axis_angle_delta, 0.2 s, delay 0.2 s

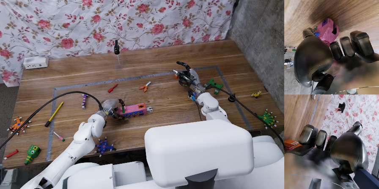R 685 -195 159, 52 82 25, -83 41 37, 95, tips -10 -119 240, -14 -235 238, 9 -149 145, 31 -152 139, 49 -153 126. L 518 115 35, 6 -50 -86, 99 12 0, 68, tips -40 133 229, -40 213 227, -17 158 128, 3 162 122, 21 171 111. Camera -174 120 1060, 61 -9 -78, -15 -99 0

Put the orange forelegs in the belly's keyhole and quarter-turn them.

right position: 0.2 0.0 0.0; rotation: -0.94 -0.06 0.34 6.3; gripper: 3.2; thumb: 0.9 -2.8 0.0; index: 1.3 3.5 0.3
left position: -0.1 0.6 1.0; rotation: -0.36 -0.80 -0.48 0.1; gripper: 7.1; thumb: 0.0 0.0 0.0; index: 0.0 0.0 0.0
